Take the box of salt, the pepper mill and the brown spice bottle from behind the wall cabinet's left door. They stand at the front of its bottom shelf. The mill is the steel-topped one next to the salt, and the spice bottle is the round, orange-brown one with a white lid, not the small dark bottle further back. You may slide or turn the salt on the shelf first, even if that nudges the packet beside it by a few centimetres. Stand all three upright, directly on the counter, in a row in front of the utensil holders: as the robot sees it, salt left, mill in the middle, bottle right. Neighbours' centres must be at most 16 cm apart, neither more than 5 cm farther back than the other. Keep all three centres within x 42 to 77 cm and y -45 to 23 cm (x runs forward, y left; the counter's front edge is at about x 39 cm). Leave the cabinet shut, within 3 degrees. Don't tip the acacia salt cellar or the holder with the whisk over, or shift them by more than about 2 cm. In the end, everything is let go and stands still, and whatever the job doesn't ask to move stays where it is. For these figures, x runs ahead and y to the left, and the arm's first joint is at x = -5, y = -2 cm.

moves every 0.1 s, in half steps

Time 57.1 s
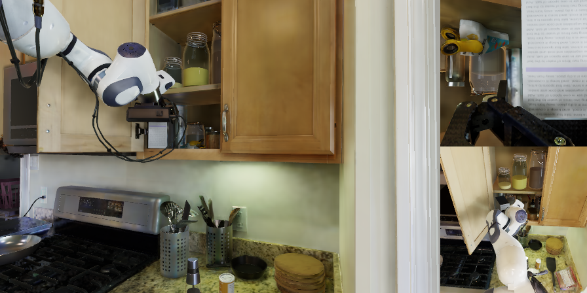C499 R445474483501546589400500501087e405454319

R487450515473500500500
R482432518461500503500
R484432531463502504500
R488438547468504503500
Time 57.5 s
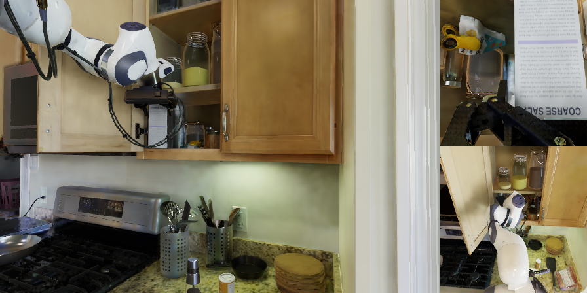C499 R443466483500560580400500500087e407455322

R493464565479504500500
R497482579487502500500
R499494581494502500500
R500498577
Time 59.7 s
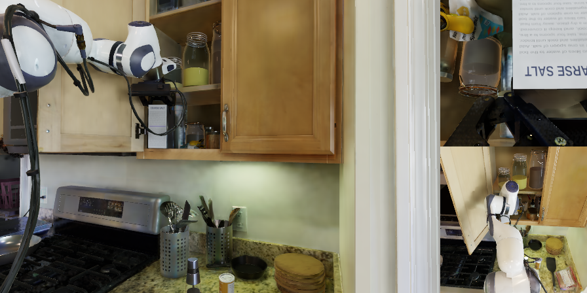C499 R443463496502566575400500502064e411467341

R499462481
R497448474
R497448476
R498448479
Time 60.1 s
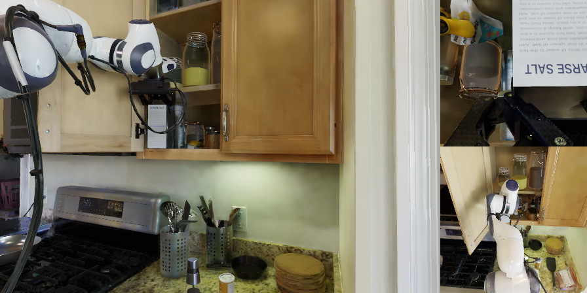C499 R443463495501568573400500502064e411467341

R499448483506500500490
R500448485508500500490
R500448485509500498490
R500448485509500498490
R500448485509500498490
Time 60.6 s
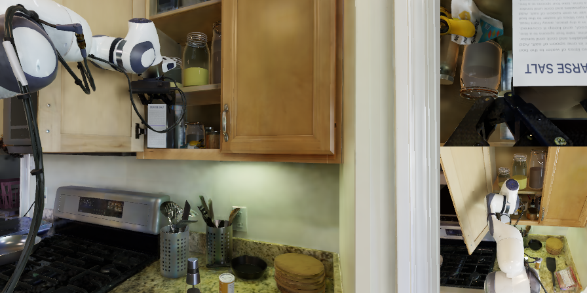C499 R443461495501568574400500502063e411467341

R500454487506500500490
R499466489
R500482494
hold
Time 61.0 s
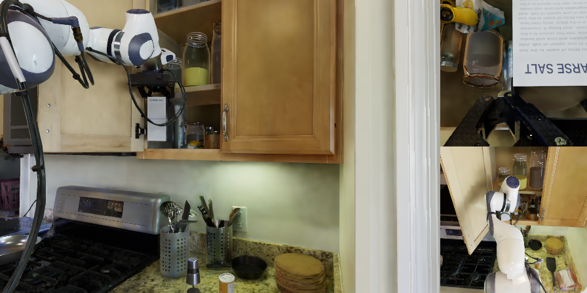C499 R443455493502566575400500502063e411466340

R499506504
R499508504
R498508506
R498506506
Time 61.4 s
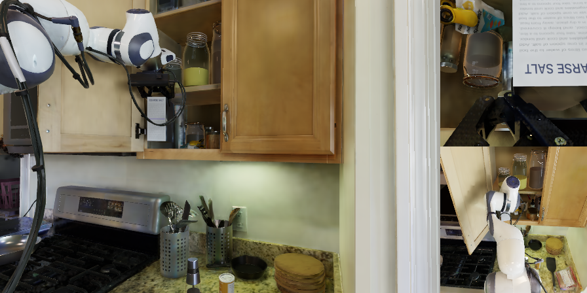C499 R443456493502566575400500502063e411466340

R499506504
R501502504
hold
hold
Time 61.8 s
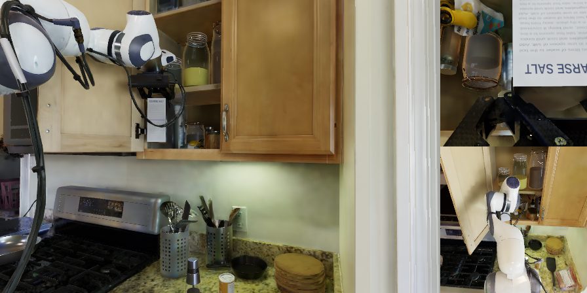C499 R443457493501566575400500502063e411466340

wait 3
R497496482502502499490
R497496461502504499490
R493496419502510499490
R487498377500516500490
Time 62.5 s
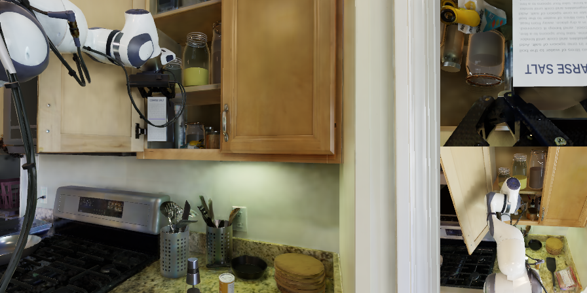C499 R443455490503564577400500505063e410462335

R480500344498520499490
R476506322498522499490
R477516311498522499490
R482528309498522499490
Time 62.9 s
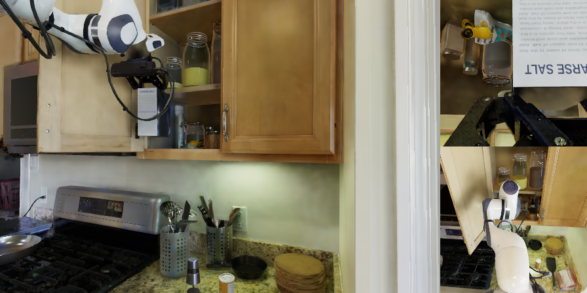C499 R441451472512564576401500515063e404452315

R493582343498518501490
R503630378498514499490
R512676420498510499490
R519700449498508499490
